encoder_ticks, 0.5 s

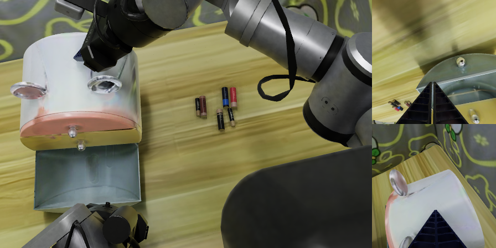R joints -90 -16 52 -48 -90 57 -109, 519 170 268, 21 69 -69, 89 -42 -16, 0. L joints -14 50 -38 -143 26 93 -131, 262 169 104, 29 -5 -96, 40 92 7, 5. Camera 80 82 988, 35 -9 -93, -24 -97 0
1027,1862,2641,1504,1023,2701,805,0,1890,2620,1619,416,2347,3111,562,5

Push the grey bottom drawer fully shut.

1041,1874,2645,1520,1026,2688,789,0,1921,2650,1608,521,2339,2979,637,0
